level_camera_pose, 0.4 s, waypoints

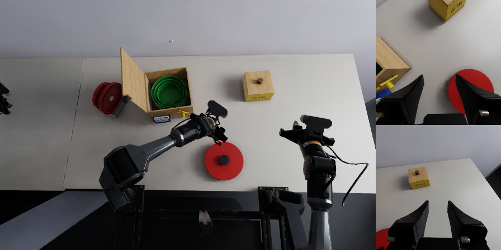R 355 777 240, 17 65 74, 98 -1 -22, 36. L 54 883 278, 26 90 34, 78 1 -62, 64. Camera 1031, -5 95 30, 100 5 0
R589694310517565574598499478036 L514721320526590534578501438064

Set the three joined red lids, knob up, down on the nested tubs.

R589694310517565574598499478037 L523735286528593526569499428065
